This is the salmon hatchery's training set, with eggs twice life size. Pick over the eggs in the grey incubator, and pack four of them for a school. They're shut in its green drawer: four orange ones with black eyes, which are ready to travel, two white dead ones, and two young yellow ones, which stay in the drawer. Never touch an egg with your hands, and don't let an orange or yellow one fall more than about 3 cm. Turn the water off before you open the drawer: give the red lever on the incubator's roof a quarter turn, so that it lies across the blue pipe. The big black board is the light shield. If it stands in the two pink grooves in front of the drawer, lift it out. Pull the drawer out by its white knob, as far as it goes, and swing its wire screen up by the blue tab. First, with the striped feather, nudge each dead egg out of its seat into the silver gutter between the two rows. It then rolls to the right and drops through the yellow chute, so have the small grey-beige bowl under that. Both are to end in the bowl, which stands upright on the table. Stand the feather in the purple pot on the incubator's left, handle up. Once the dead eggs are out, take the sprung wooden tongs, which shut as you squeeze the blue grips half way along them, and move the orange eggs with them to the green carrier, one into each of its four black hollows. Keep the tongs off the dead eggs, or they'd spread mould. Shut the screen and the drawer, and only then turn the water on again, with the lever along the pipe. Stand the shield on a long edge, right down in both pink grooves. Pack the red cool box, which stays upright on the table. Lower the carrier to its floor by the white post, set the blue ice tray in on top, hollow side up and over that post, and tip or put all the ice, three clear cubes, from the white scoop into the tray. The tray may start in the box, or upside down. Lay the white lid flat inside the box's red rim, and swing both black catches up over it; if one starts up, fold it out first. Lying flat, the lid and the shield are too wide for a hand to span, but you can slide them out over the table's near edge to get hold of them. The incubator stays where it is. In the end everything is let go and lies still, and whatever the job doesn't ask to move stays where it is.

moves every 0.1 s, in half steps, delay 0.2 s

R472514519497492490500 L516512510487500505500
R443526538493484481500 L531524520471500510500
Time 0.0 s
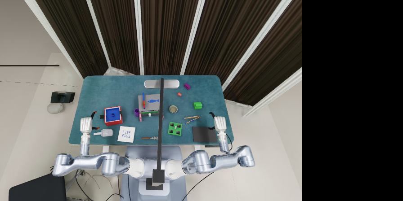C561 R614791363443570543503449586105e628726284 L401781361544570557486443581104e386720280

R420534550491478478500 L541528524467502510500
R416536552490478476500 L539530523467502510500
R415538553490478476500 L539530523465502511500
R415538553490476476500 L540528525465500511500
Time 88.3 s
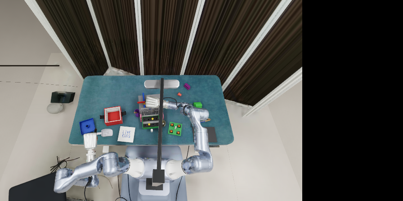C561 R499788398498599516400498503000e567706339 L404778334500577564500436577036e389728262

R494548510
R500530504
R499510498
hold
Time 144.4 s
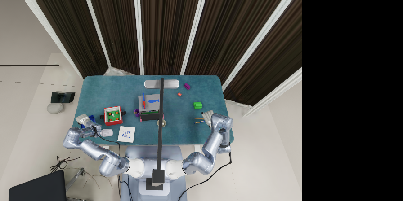C561 R609793366497600508467491594099e600707328 L376814368513599492430515569027e397713313

L593478538499502494490
L594482539502506499490
L594490539504514507490
L593492542507520514490
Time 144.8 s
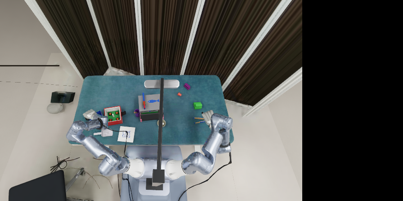C561 R609793366497600508467491594099e600707328 L393809375517598491430519569027e404710321

L587496543512524519490
L581498544513528520490
L573500541514530522490
L570500541515528524490
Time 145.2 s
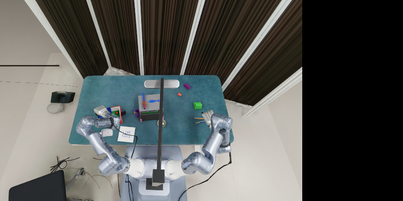C561 R609793366497600508467491594099e600707328 L410808384505600496440506580027e413715330

L541500524507516514490
L516498510505506504490
L497498504
hold
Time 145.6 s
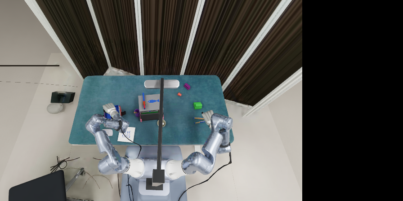C561 R609793366497600508467491594099e600707328 L419808389495600503451495587027e421721335

hold
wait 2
L499504503502500504490
L497510504503500505490
L497514504504500507490
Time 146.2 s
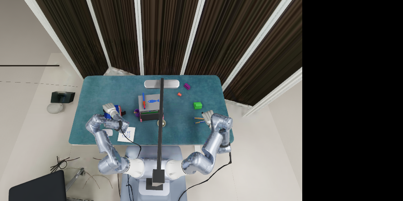C561 R609793366497600508467491594099e600707328 L419809389494600503451494587027e422723335

L500510504505500506490
L504510503
L503510501
L501510502
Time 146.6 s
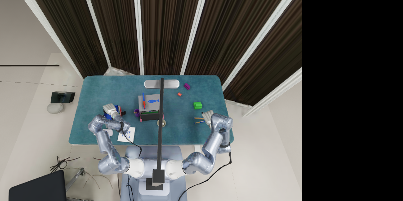C561 R609793366497600508467491594099e600707328 L419812389491599506451490587027e423726336

L505506497
L508504494
L510504493499500498490
L511504495495500496490
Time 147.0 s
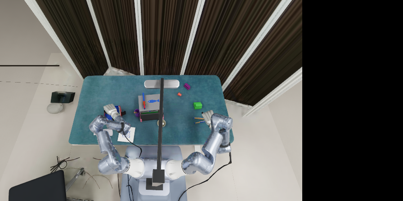C561 R609793366497600508467491594099e600707328 L419813389490599506451490586027e424728336

L506508499494500492490
L503512501492500488490
L500512500495500491490
L500510500495500491490
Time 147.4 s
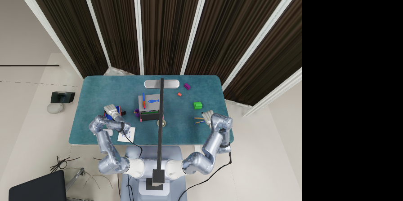C561 R609793366497600508467491594099e600707328 L420814388495600503451495587027e423727335

L500512500493500490490
L500508500495500494490
hold
hold
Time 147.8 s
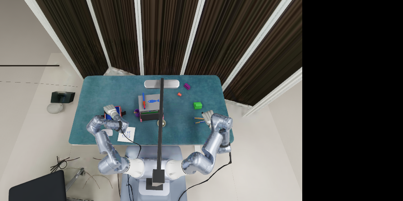C561 R609793366497600508467491594099e600707328 L420816388500600499450501587027e421726335

hold
L499514503
L497528504
L500528500
L502520499
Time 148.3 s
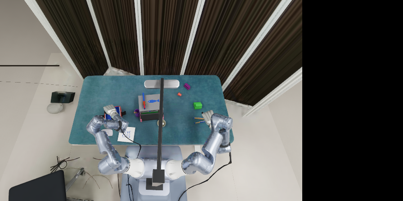C561 R609793366497600508467491594099e600707328 L420819389500600499450501587027e421727334

L500508500
L499504498
L501504497499500498519
L501502497499500498519
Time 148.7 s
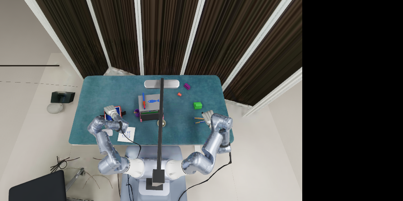C561 R609793366497600508467491594099e600707328 L420821389500600499450501587027e421729334

L501504497499500498517
L502500499500500500506
hold
hold
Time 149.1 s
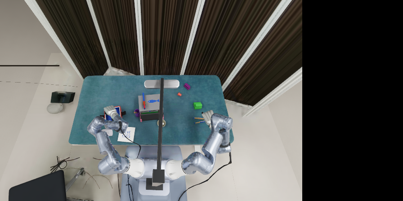C561 R609793366497600508467491594099e600707328 L420821389501600499450501587036e421728334

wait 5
L500478500
L500452500
L483438489503506501500
L470442473503514501500
L443466441502518504500
